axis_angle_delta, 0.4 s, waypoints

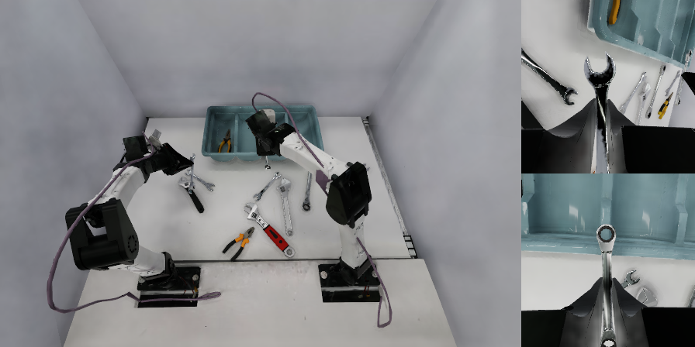R 433 -29 152, 66 3 -75, 8 -100 3, 10. L 382 262 142, 66 -48 -57, 16 -65 74, 12. Camera -109 9 852, 53 -2 -85, -2 -100 1

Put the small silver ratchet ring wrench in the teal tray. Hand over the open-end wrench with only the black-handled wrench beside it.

right position: 7.4 -2.1 0.9; rotation: 0.29 -0.94 -0.15 5.9; gripper: 0.0
left position: -0.8 -4.7 3.9; rotation: -0.93 -0.34 -0.10 14.0; gripper: 0.0
